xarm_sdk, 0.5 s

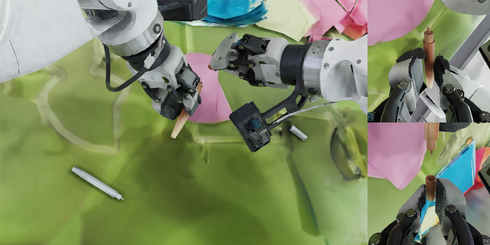R 453 -8 73, 28 65 -71, 29 65 71, 12. L 371 41 72, -28 -64 -71, -28 -65 70, 10. Camera 137 222 699, 30 -26 -92, 3 -96 28
right.set_servo_cartesian([452.5, -8.3, 72.8, 135.0, -0.1, 156.1])
right.set_gripper_position(83)
left.set_servo_cartesian([370.9, 40.5, 71.6, 135.4, 0.2, -23.6])
left.set_gripper_position(73)

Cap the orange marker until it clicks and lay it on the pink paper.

right.set_servo_cartesian([446.6, -4.5, 74.1, 134.9, -0.2, 156.4])
right.set_gripper_position(0)
left.set_servo_cartesian([370.9, 39.3, 73.5, 135.3, 0.0, -23.7])
left.set_gripper_position(0)
